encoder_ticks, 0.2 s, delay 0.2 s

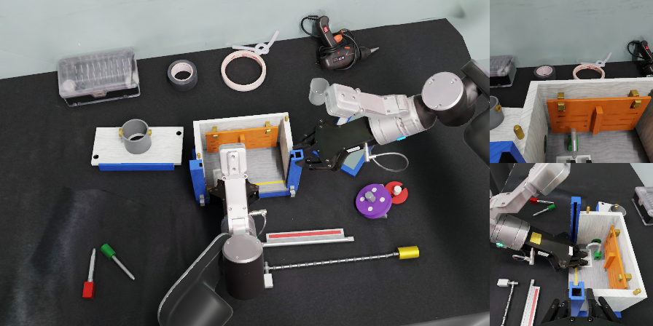R joints 68 40 -77 -62 46 0 65, 510 -94 171, 2 84 -54, 100 -3 0, 18. L joints -20 8 50 -89 -44 26 54, 536 30 56, 86 -2 -50, -2 -100 1, 10. Camera 88 58 1110, 41 -6 -91, -14 -99 0
2820,2505,1167,1347,2567,2051,2791,18,1823,2134,2621,1038,1553,2345,2661,10

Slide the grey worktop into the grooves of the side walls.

2820,2504,1167,1347,2566,2051,2791,10,1817,2133,2623,1045,1551,2343,2660,8
